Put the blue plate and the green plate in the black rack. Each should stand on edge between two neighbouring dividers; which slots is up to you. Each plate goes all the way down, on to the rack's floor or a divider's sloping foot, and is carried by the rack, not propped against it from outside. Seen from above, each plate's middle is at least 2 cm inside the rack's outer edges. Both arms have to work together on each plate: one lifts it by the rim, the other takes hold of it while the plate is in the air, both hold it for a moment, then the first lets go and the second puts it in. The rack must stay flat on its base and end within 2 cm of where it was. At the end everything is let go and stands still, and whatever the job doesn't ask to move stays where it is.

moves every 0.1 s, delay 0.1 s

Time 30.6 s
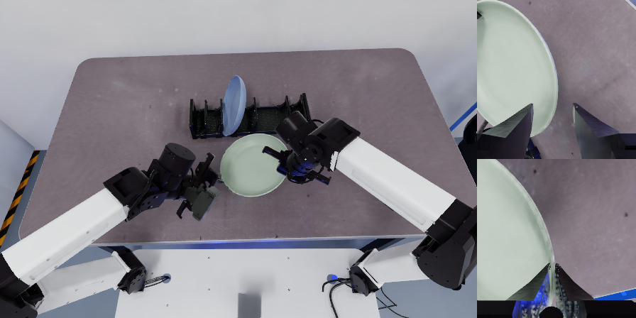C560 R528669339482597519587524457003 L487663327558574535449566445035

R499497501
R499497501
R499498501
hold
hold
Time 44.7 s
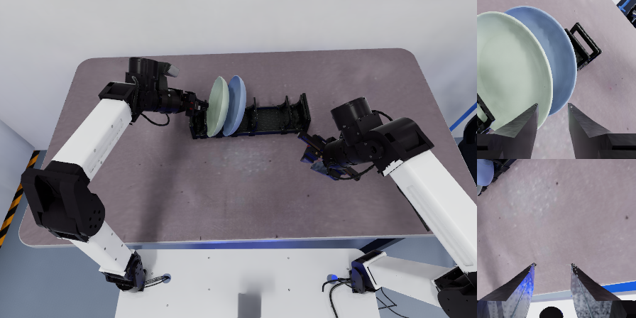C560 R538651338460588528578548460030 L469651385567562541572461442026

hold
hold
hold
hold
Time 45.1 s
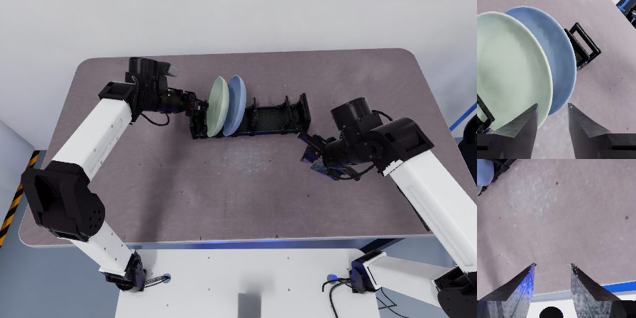C560 R538651338460588528578548460030 L469651385567562541572460442026

hold
hold
hold
hold
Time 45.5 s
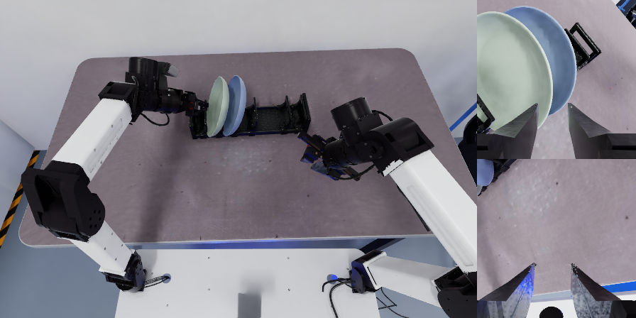C560 R538651338460588528578548460030 L469651385567562541572460442026

hold
hold
hold
hold
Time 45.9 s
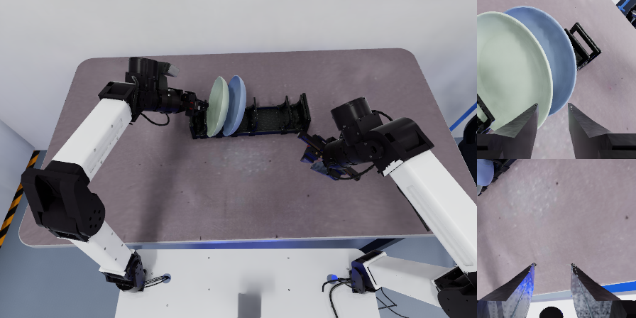C560 R538651338460588528578548460030 L469651385567562541572460442026

done
